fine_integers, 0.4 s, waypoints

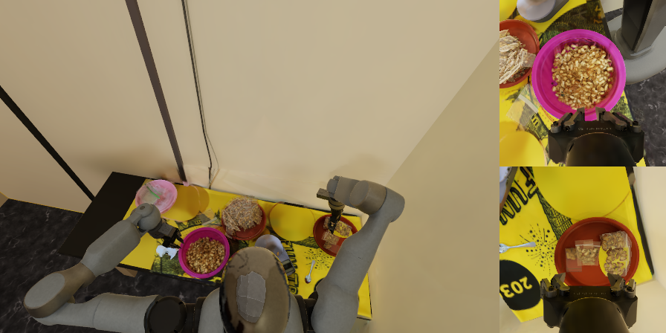R 430 -449 150, -14 -20 -97, 82 -57 0, 80. L 350 303 147, 1 -29 -96, -90 41 -13, 21. Camera -116 23 1304, 63 -4 -77, -3 -100 2
42981,-44929,14953,26680,13869,-3351,7997,34990,30310,14700,15801,-25156,3764,2104

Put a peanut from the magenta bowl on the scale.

42987,-44914,14952,26677,13884,-3363,8022,35922,26517,6232,11120,-28009,723,1993
